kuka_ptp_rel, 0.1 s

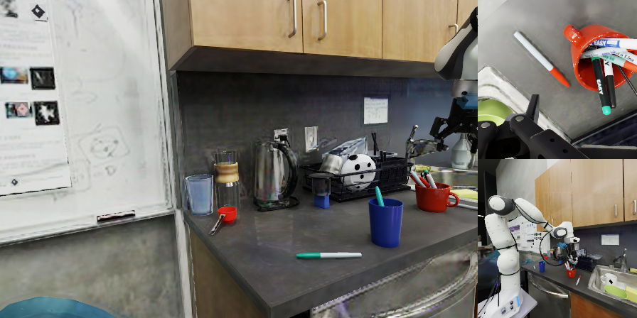R joints -24 -16 -14 -141 3 135 -5, 391 -291 187, 19 -1 -98, 60 80 10, 88. Camera -104 641 313, 91 -39 -13, -40 -92 -6

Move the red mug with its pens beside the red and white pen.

PTP_REL {A1 -0.05, A2 0.01, A3 0.03, A4 0.00, A5 0.02, A6 -0.03, A7 -0.03}
GRIP(87.9)
